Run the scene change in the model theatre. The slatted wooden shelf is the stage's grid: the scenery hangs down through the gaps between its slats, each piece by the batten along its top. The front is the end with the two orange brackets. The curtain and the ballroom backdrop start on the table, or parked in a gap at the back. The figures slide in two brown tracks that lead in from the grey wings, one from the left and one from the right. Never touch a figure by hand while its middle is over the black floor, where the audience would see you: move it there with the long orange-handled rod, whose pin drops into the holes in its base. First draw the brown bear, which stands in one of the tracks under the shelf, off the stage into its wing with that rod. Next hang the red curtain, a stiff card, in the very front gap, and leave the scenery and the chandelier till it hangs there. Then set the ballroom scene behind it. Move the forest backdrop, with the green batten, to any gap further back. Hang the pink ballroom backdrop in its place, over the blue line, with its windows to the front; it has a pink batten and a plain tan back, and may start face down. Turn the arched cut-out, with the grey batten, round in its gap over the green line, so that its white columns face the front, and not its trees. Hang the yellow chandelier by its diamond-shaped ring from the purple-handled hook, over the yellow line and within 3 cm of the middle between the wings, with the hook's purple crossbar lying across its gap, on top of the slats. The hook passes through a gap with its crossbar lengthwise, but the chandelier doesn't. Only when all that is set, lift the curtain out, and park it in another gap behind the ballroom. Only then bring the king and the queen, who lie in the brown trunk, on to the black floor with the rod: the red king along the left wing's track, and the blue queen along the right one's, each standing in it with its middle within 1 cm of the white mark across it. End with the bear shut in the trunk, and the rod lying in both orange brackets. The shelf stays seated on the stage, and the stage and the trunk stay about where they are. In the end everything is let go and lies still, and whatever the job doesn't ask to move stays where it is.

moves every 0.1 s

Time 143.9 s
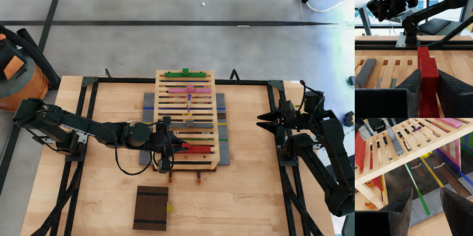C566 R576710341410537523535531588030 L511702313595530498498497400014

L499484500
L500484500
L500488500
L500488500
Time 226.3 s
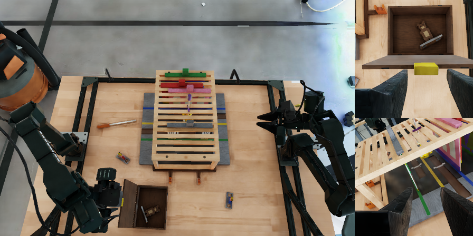C566 R576710341410537523535531589030 L451716270542591496495498400040

L502505500
L501504500
L502504500
L501504500
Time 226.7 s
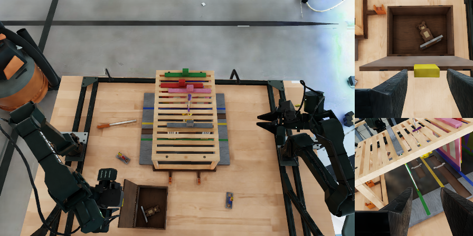C566 R576710341410537523535531589030 L452717270542591496496498400040

L501503500
L502504500
L502505499
L502505499
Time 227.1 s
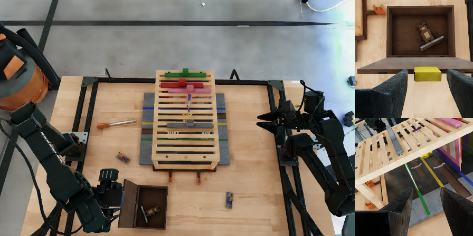C566 R576710341410537523535531589030 L452719270542591496496498400040

L502505499
L502503500
L501502500501500500495
L500501500501500500495
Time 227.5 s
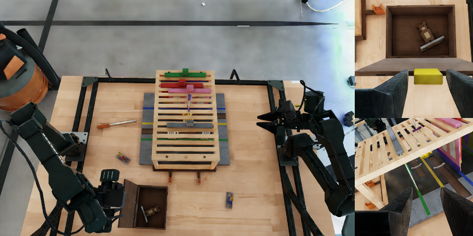C566 R576710341410537523535531589030 L453720270542591497496498400038

L500500500500500500493
L501499500499500500493
L500500500500500500493
L500500500500500500493
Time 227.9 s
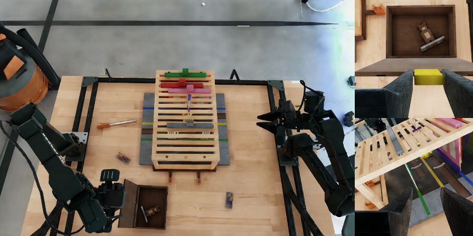C566 R576710341410537523535531589030 L453720270542591497496498400028

L500500500500500500493
L500500500500500500493
L500500499500500500493
L500500500500500500495
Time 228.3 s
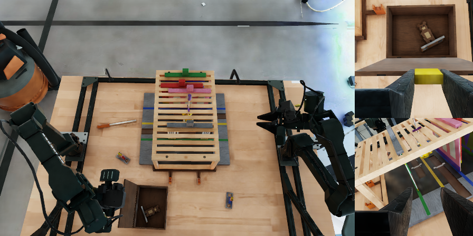C566 R576710341410537523535531589030 L453720270542591497495498400026

L500500500500499500495
L500500500500500500506
hold
hold
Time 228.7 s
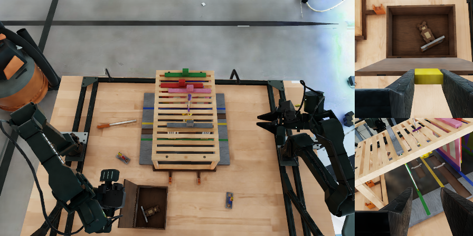C566 R576710341410537523535531589030 L453720270542591497496498400026

hold
L506499500500500502500
L511498499500500503500
L510498499
L510498500500500502500
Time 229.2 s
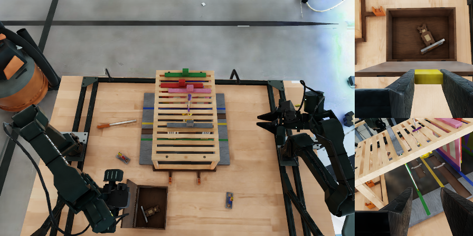C566 R576710341410537523535531589030 L456720270540592497496498400026

L513498500500500504500
L511498500
L510499499500500502500
L512499499500500503500
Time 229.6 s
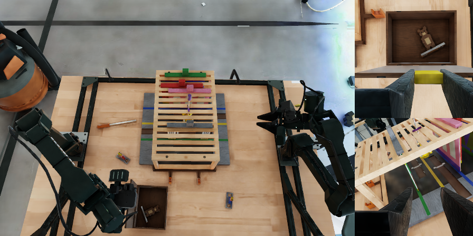C566 R576710341410537523535531589030 L460719269535594497496498400026

L510499499
L511499499500500502500
L513500499500500503500
L511499499
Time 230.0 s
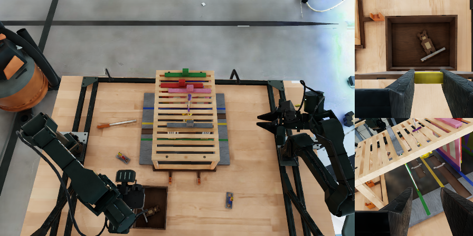C566 R576710341410537523535531589030 L464720269531595497496498400026

L510500500500500503500
L512501500501500503500
L510500499
L511501499500500502500
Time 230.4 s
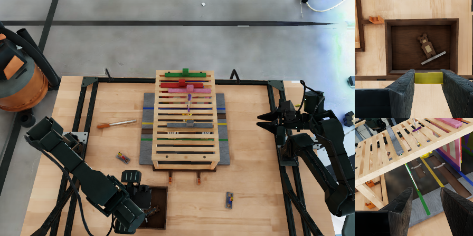C566 R576710341410537523535531589030 L468720269527596498496499400026

L513502500500500503500
L510502501
L510502500500500503500
L512504499500500504500
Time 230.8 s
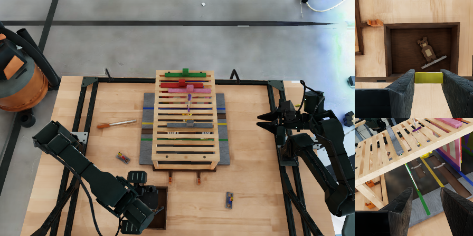C566 R576710341410537523535531589030 L472721269522597498496499400026

L510502499
L510503500500501502500
L512504500500500503500
L509503499
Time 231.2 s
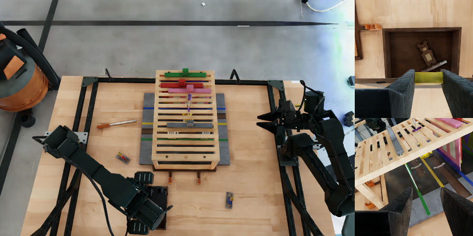C566 R576710341410537523535531589030 L476723268518598498496499400026

L509504499500500502500
L511505499500501503500
L508504500
L508504500500500502500
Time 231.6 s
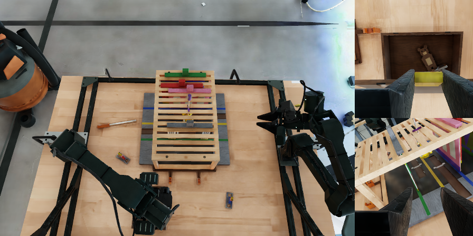C566 R576710341410537523535531589030 L479725268515599498496499400026

L511506500500500503500
L509506499
L508506500
L510506500
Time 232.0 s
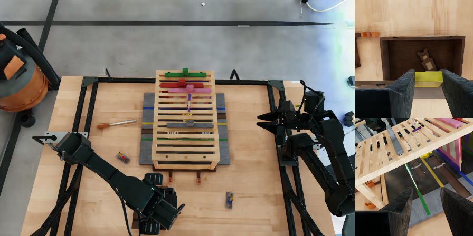C566 R576710341410537523535531589030 L483728268512599498496499400026

L508505500
L508507499
L510509500500500498500
L507507499
